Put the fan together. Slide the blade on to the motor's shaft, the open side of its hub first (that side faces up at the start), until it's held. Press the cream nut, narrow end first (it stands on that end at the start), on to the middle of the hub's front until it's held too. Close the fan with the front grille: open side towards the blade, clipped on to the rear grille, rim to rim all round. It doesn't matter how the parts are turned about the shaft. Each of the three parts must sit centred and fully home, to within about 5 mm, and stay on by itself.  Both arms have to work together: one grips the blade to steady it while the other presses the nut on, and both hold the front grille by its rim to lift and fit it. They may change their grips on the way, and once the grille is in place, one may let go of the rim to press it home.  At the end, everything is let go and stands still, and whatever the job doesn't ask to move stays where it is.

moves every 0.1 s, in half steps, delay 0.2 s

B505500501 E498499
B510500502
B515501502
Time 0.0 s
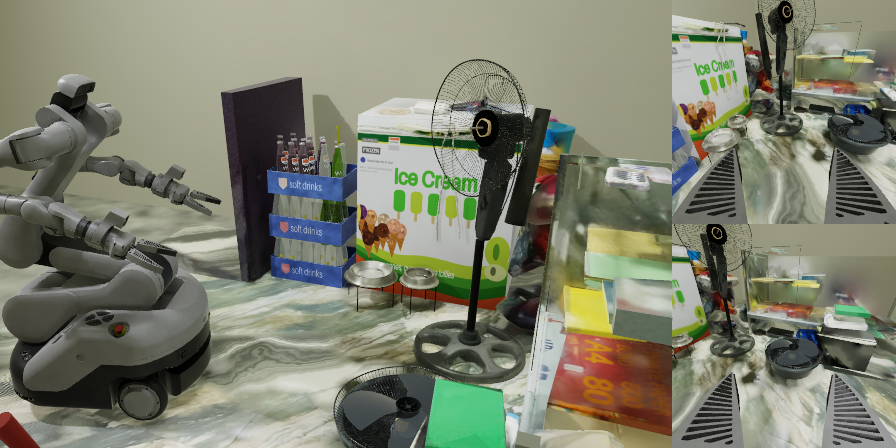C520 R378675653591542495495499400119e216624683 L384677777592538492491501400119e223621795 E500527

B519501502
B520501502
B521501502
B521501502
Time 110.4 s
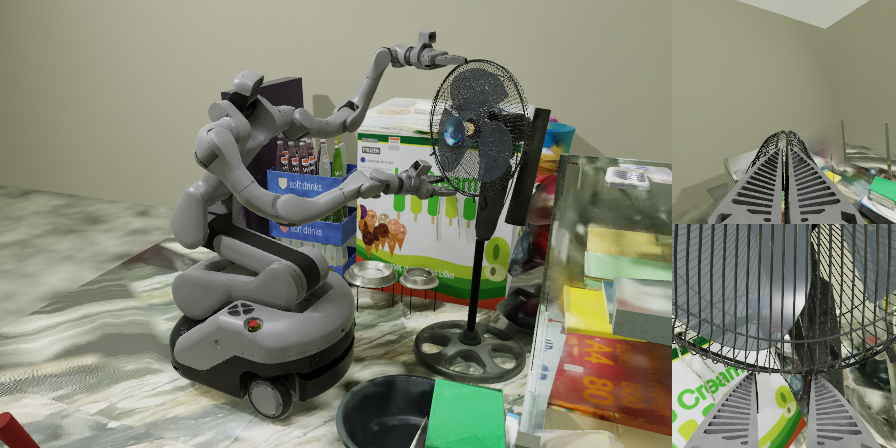C520 R604649770580522556545539420069e455651687 L604541764556500417418514445005e500599844 E519521

R501496504
R500496502
R493504504
R486514503
R471520496
R461524488
R464528487
R469534488
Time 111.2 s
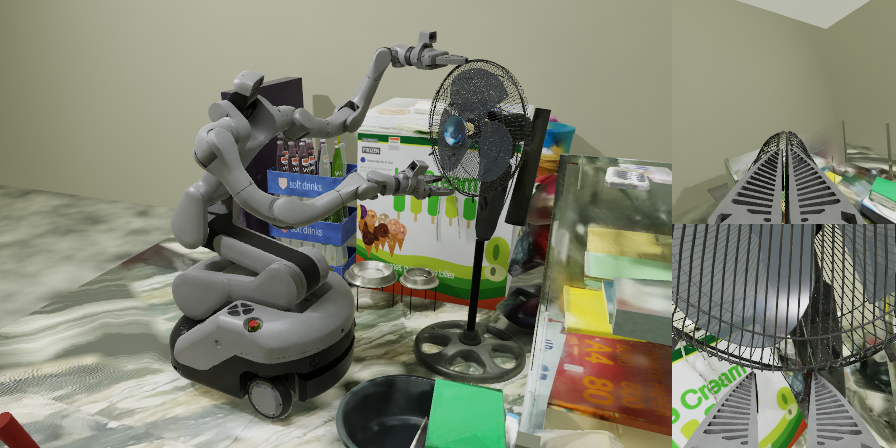C520 R600648769581520556546538420069e452653685 L605541764556500417418514445005e501599844 E519521

R472532492
R474530493
R476528495
R479528496
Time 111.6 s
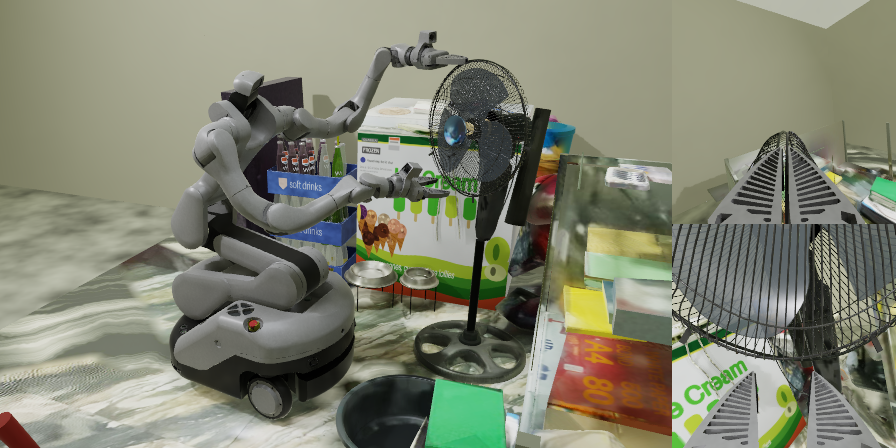C520 R596649767581519555546538420069e448657682 L604541764556500417418514445005e501599844 E519521

R481528498
R483526498
R483526498
R483524498
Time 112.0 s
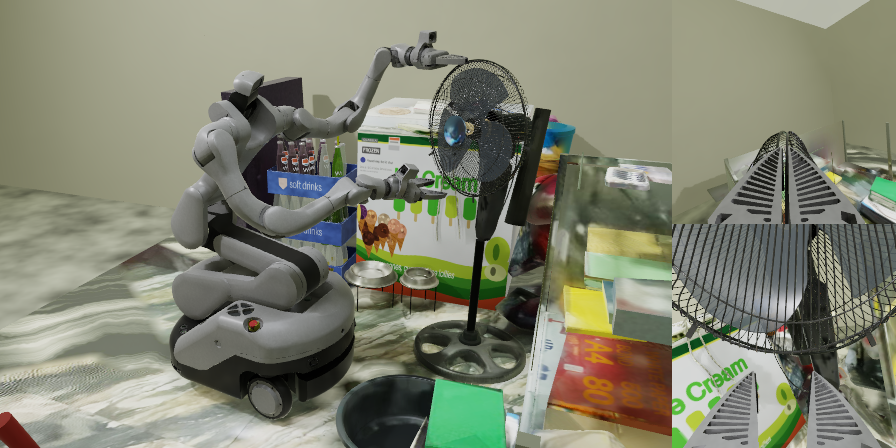C520 R594650766581520555546538420069e445658681 L604541764556500417418514445005e501599844 E519521

R485524499
R490524500
R492522500
R492520502
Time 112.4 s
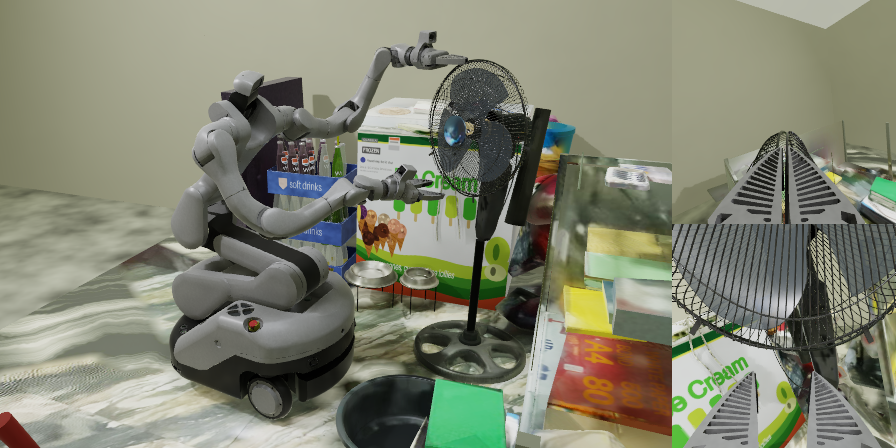C520 R592651765581520555546538420069e444659680 L604541764556500417418514445005e501599844 E519521

R494520501
R494522501
R494520501
R494520501
R494522501
R494520501
R494520501
R494520501
R494520501
R494520501
R496516501
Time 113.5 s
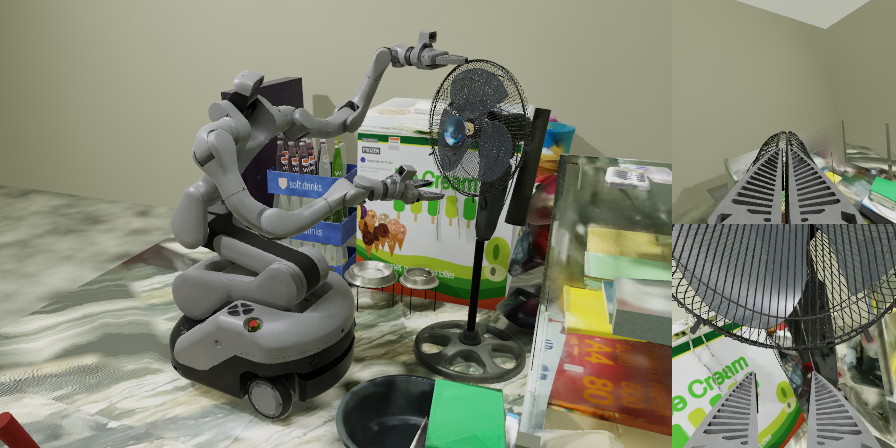C520 R592651766581520555546538420069e444659680 L604541764556500417418514445005e501599844 E519521

R496510501
R498506500
R498506502
R498504502
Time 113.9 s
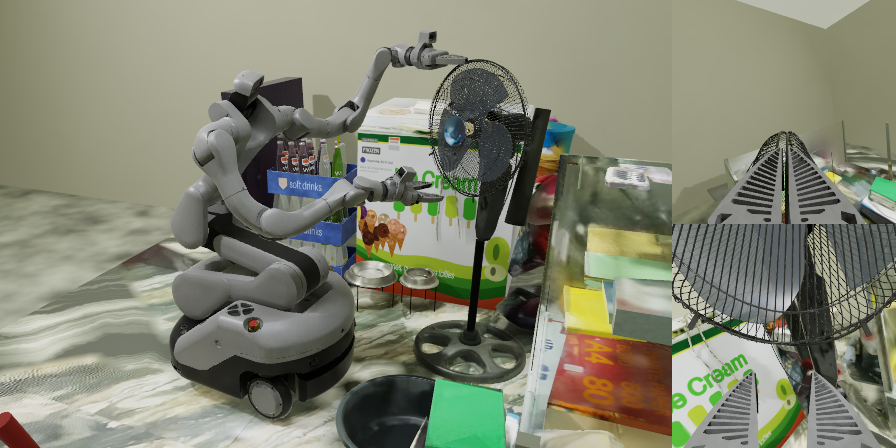C520 R591653765581521555545538420069e444660680 L604541764556500417418514445005e501599844 E519521

R498504502
R498502502
R498502502
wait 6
L498500502500500500514
L498500502500500500507
L500500500500500500505
L502508498
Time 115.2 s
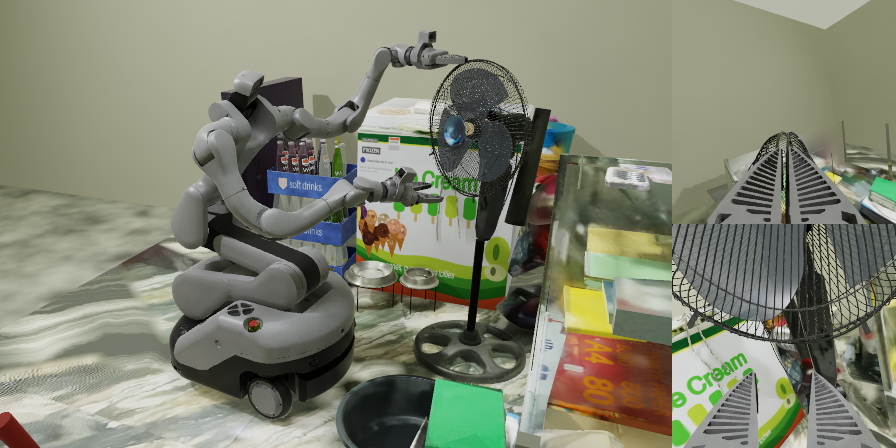C520 R591654765580522555545538420069e444660680 L604540764556499417418514445009e501599844 E519521

L502508498
L502508498
L498498500
L493486504
L475472507
L463470508
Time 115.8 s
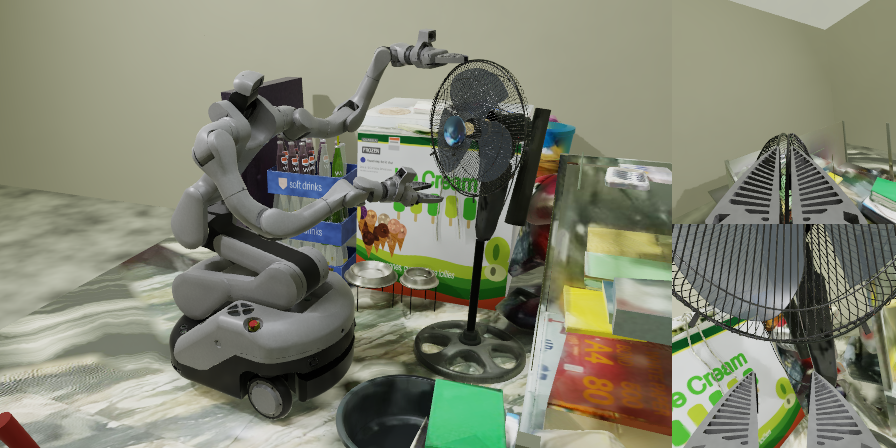C520 R591654765580522555545538420069e444660680 L603538764556499417418515445012e500597844 E519521

L444466508
L434464506e493494504
L460480503e500498500
L486494503
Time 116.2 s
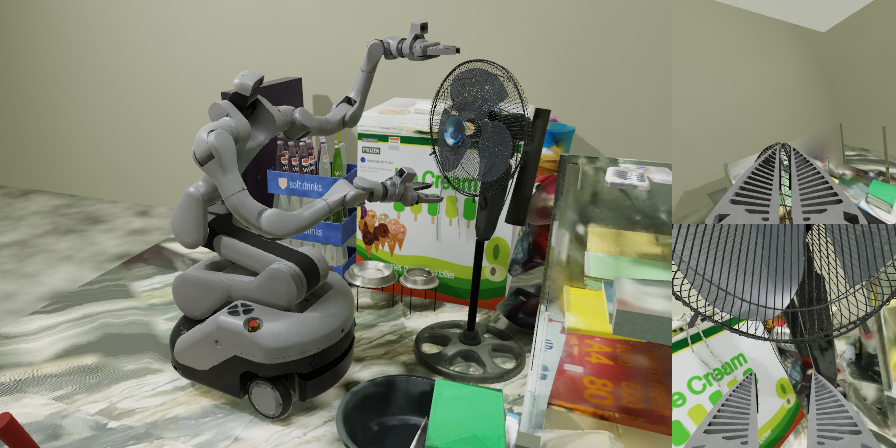C520 R591654765580522555545538420069e444660680 L593531766555499417418514445012e498595845 E519521

L500504502
L502506502
L502506502
L502506502
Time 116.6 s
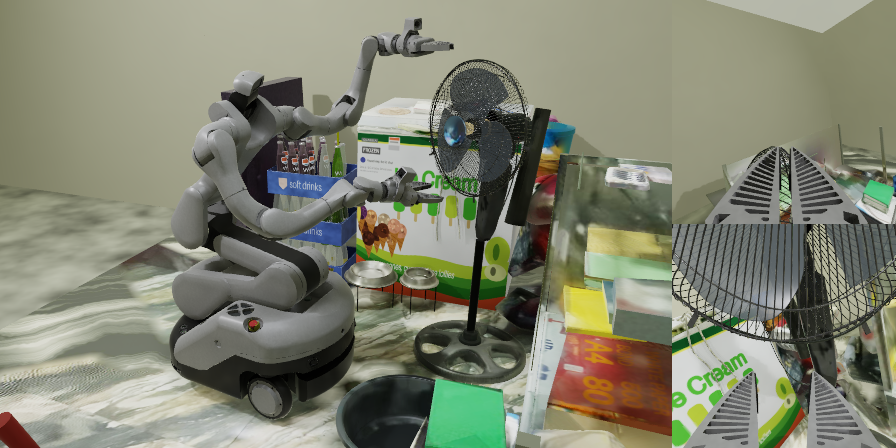C520 R591654766580522555545538420069e444660680 L591530766555499417418515445012e498595845 E519521

L502506502
L504506501
L502506502
L503504503
L503504503
L503504503
L502504502
L502504502
L502504502
L502504502
L502504502
L502502502
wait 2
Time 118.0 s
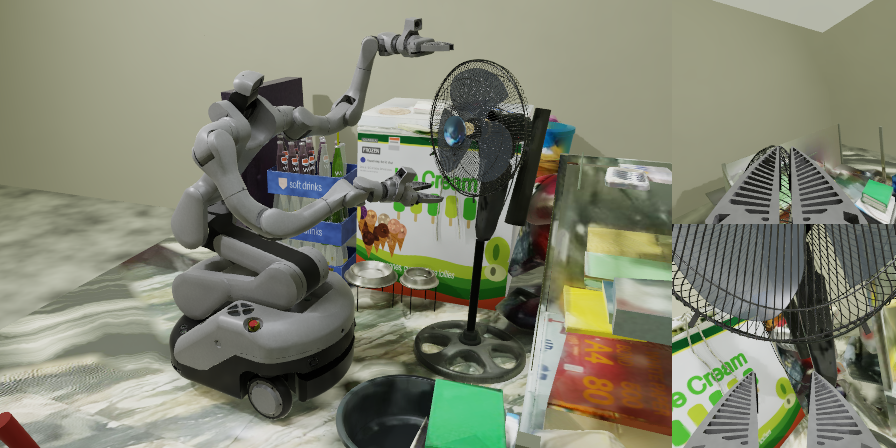C520 R591654766580522555545538420069e444660680 L591530766555499417418514445012e499595845 E519521

hold
hold
hold
hold
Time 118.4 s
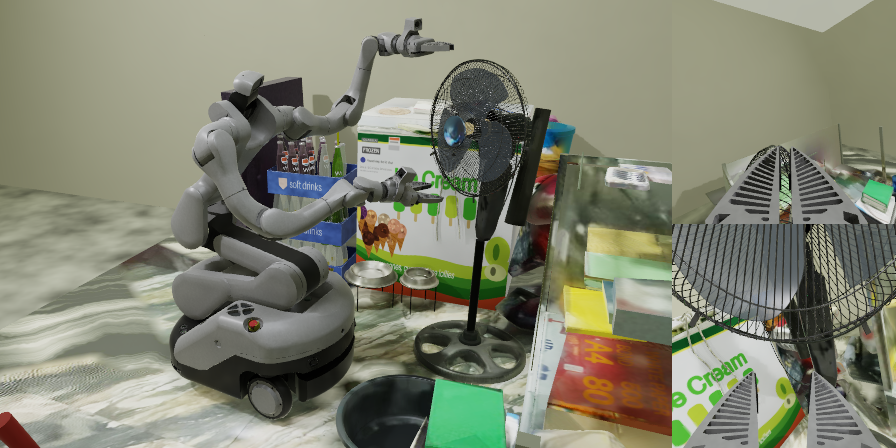C520 R591654766580522555545538420069e444660680 L591530766555499417418514445012e499595845 E519521

hold
hold
hold
hold
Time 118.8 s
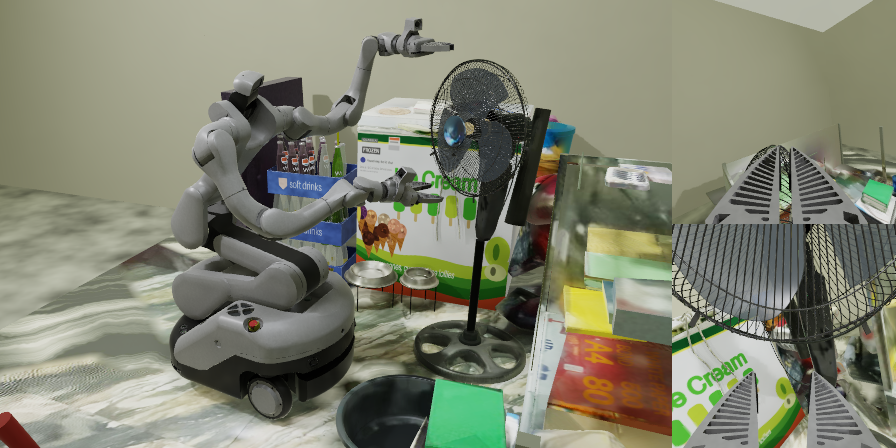C520 R591654766580522555545538420069e444660680 L591530766556499417418514445012e499595845 E519521

hold
hold
hold
hold
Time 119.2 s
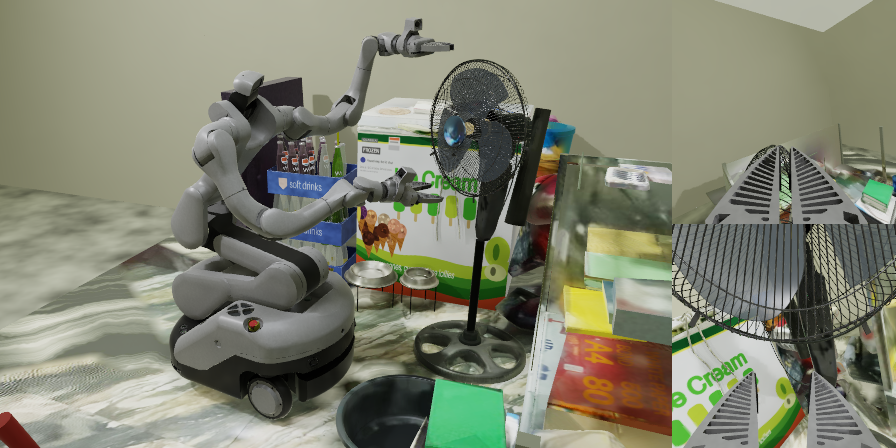C520 R591654766580522555545538420069e444660680 L591530766556499417418514445012e499595845 E519521

done
